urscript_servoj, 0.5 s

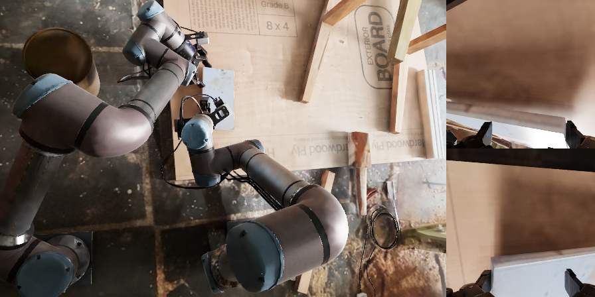R joints 105 -73 135 -171 -115 100, 459 -163 62, 38 -34 -86, 92 9 38, 88. L joints 59 -34 70 -125 -147 76, 610 -165 55, -44 -71 -54, 90 -38 -24, 88. Camera 189 101 1136, 14 -28 -95, -4 -96 28
servoj([1.8274, -1.2755, 2.3539, -2.9785, -1.9988, 1.7418]) # right
rq_move(0) # right
servoj([1.0370, -0.5894, 1.2220, -2.1748, -2.5612, 1.3281]) # left
rq_move(0) # left

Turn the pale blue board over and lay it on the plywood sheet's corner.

servoj([1.8011, -1.3240, 2.3690, -2.9794, -1.9598, 1.6916]) # right
servoj([1.0319, -0.6265, 1.2640, -2.2128, -2.5483, 1.2707]) # left
rq_move(1) # left
